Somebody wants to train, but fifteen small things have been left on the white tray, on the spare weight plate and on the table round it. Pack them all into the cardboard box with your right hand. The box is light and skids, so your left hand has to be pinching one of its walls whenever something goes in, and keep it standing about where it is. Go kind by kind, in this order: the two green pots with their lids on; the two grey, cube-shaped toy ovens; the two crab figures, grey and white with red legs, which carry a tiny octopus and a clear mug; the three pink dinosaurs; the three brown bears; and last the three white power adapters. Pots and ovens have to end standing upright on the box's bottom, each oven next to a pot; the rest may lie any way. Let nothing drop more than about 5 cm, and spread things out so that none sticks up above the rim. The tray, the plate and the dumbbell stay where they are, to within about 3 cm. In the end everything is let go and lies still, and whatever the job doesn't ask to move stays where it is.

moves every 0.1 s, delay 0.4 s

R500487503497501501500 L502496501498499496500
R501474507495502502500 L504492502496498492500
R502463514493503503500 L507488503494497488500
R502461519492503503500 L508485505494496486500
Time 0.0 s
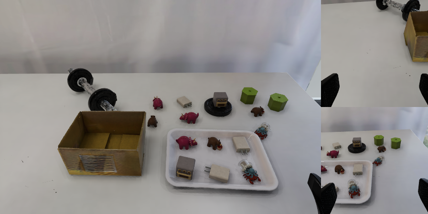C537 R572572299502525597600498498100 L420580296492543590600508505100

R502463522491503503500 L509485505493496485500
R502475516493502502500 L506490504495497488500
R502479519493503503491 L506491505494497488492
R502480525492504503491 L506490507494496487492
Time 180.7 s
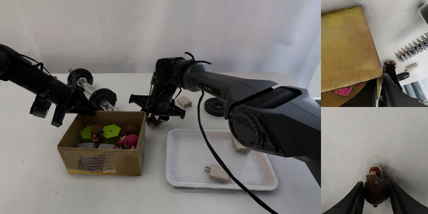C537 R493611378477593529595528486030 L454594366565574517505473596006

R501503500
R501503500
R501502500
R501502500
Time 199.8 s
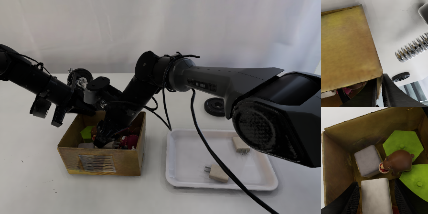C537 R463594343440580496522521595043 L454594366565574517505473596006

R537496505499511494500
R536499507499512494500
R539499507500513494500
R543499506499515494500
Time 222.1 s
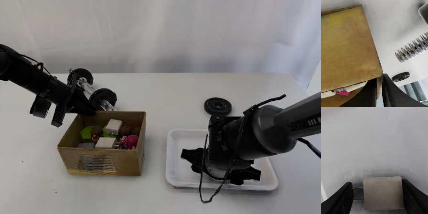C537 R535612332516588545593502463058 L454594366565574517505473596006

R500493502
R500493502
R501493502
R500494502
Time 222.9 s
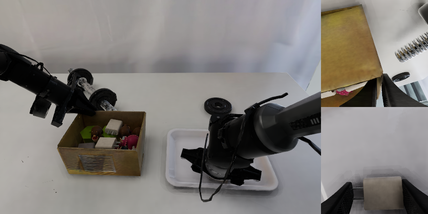C537 R535611332516588544593502463058 L454594366565574517505473596006

hold
hold
R497487497
R495475493500499501500
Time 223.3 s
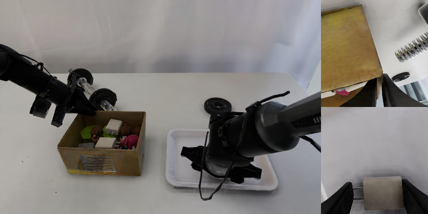C537 R535610332516588545593502463058 L454594366565574517505473596006

R486457494500494502500
R477447496501489503500
R464447500501484503500
R455452503502481504500
R453468505501482504500
R454481506501484504500
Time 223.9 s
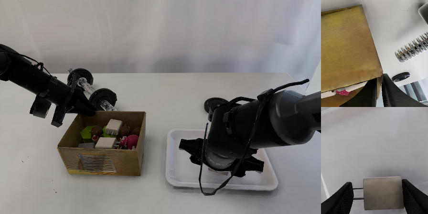C537 R531598331512588546594504467058 L454594366565574517505473596006

R456489507501486503500
R469497505500490501500
R469501505500491501500
R465503506500490502500
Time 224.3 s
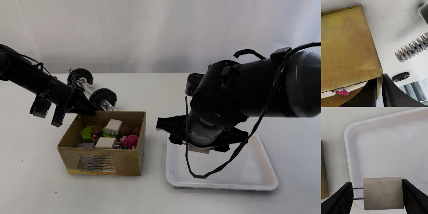C537 R516584332498587549599510487058 L454594366565574517505473596006

R458503508501489502500
R467503506501492502500
R465502507502491503500
R460502508502490504500
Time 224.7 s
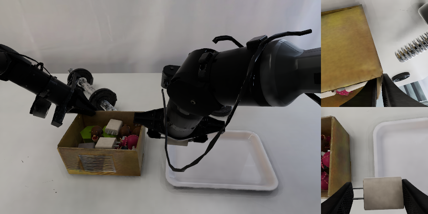C537 R505583334491587549599511498058 L454594366565574517505473596006

R454502510502488504500
R464502508502491504500
R463502508502491504500
R459501509502490504500
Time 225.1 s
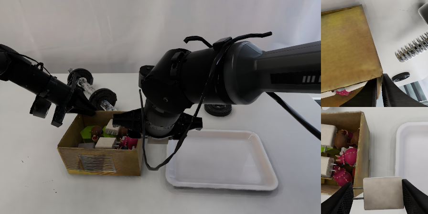C537 R494583335485586548599513508058 L454594366565574517505473596006

R453500510502488505500
R464501507502491504500
R465502506502491503500
R461502508502491503500
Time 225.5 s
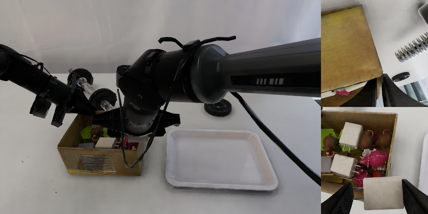C537 R482584337478585547597515518058 L454594366565574517505473596006

R455501509502489504500
R467502506501492503500
R468506505501492503500
R469508505501492502500
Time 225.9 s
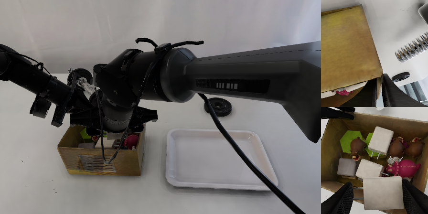C537 R470584339470584546594518529058 L454594366565574517505473596006

R468509505501492502500
R471508504501493502500
R480506503501495502500
R488509502
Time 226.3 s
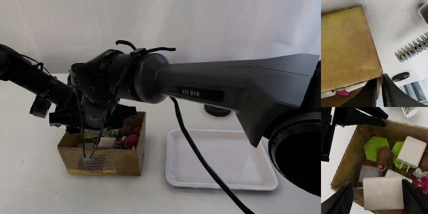C537 R458585341463582543590521538058 L454594366565574517505473596006

R494512502
R496513502
R496513502
R496512502
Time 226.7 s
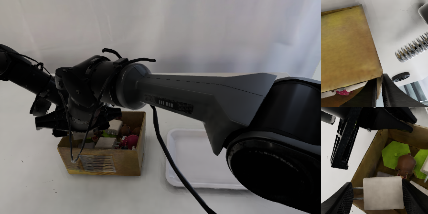C537 R452587341460582541588521543058 L454594366565574517505473596006

R495512503
R495512503
R496511503
R497508503501501502514
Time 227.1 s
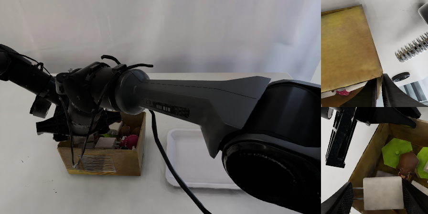C537 R451590341460582540587521544058 L454594366565574517505473596006

R497505503501501502509
R497504503
R497504502
R497504502
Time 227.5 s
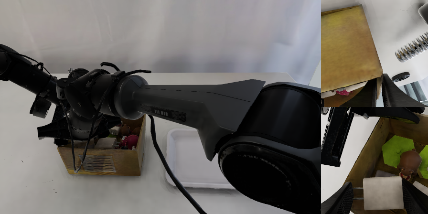C537 R451593341460582540587521544062 L454594366565574517505473596006

R499504502
R500504502
R501503501
R501502501
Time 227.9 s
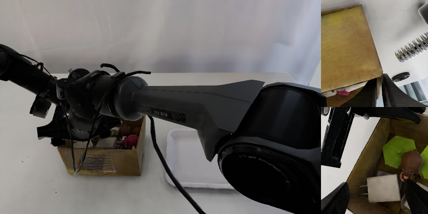C537 R450593341459581541587522544067 L454594366565574517505473596006

R500502501
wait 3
R502491501
R505480502
R515464503499504498507
R524449503498509496507
R534440504497514494514
R541437504497517493511
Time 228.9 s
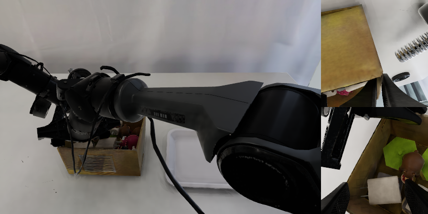C537 R450593341459581541587522544067 L454594366565574517505473596006

R539448503497516494511
R535458502498514494507
R523472501499509496500
R515482500499505498500
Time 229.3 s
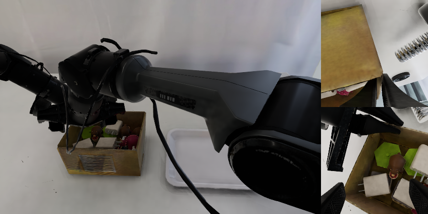C537 R456581342466584543592519535080 L454594366565574517505473596006

R509487499
R506489499
R505489499
R505489499
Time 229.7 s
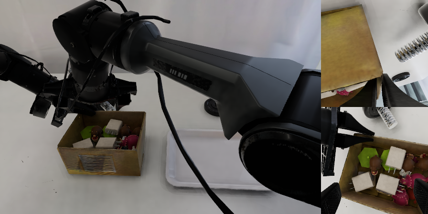C537 R465571344478587545597514522089 L454594366565574517505473596006

R504490499
R503493500
R501496500
hold
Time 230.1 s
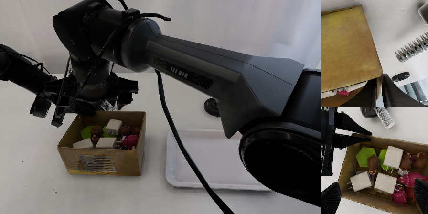C537 R465570344478587545597513521089 L454594366565574517505473596006

hold
hold
L500500500500500500514
L500500500500500500514
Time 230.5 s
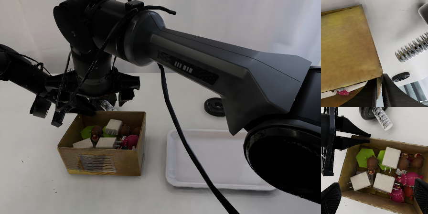C537 R466568344478587545597514521089 L454594366565574517505473596006

L500500499500499500509
hold
hold
L501498500
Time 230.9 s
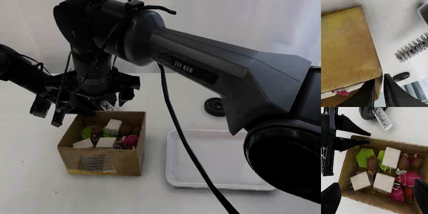C537 R466568344478587545597514521089 L454594366565574517506472596014

L501498500500500499506
L501498500500500500506
L500498500
L500498500
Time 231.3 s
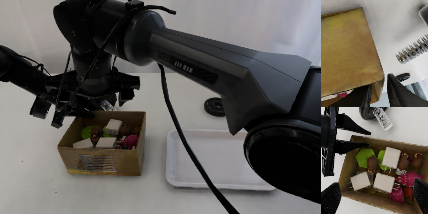C537 R466568344478587545597514521089 L454595366565574518506472596019

L500498500
L500498500
L495487499503500499500
L490476497506500498500
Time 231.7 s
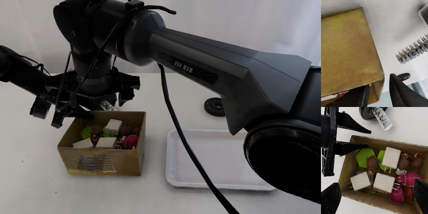C537 R466568344478587545597514521089 L454595366565574518505473596024

L477465492512500498513
L466459489517500498513
L464467488517500498523
L470478489515500498517
L477487491511501498508
L483491493509501499500
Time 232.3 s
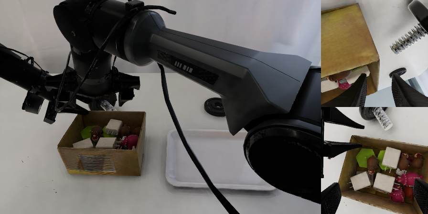C537 R466568344478587545597514521089 L448585364565571525505463593036

L486492494507500499500
L489493495506500499500
L490494496506500499507
L490494497506500498507
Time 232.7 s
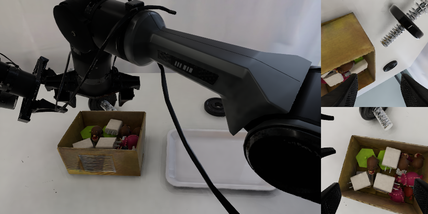C537 R466568344478587545597514521089 L439580361566567535505450586053

L490494497507500498500
L490494497507500498500
L492495497506500499500
L495496498504500499500
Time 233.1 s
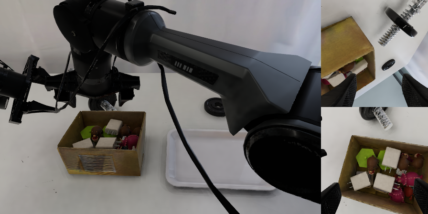C537 R466568344478587545597514521089 L437578360566564539505445583059

L497497499
L498497500
L498498500
L498498500
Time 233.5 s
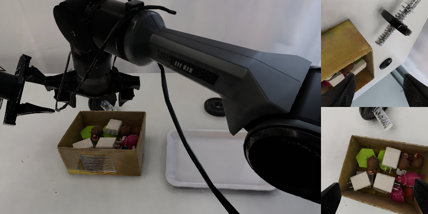C537 R466568344478587545597514521089 L434577359566562542505441580059

L498498500
hold
hold
hold
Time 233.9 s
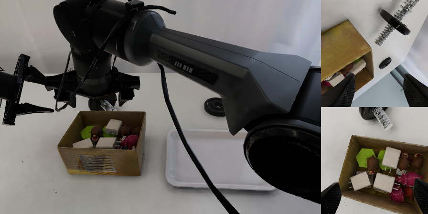C537 R466568344478587545597514521089 L434577359566561543504440580059

hold
hold
hold
hold
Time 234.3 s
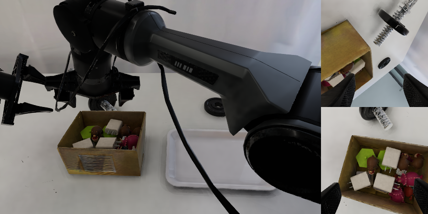C537 R466568344478587545597514521089 L434576359567561543504439579059

hold
hold
hold
hold
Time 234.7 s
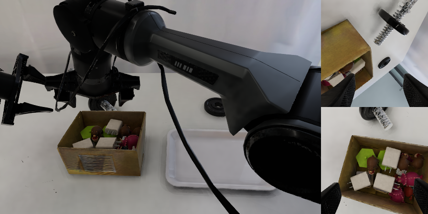C537 R466568344478587545597514521089 L434576359567561543504439579059

hold
hold
hold
hold
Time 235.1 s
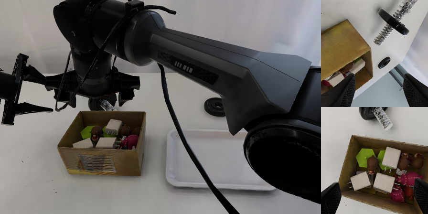C537 R466568344478587545597514521089 L434576359567561543504439579059

done
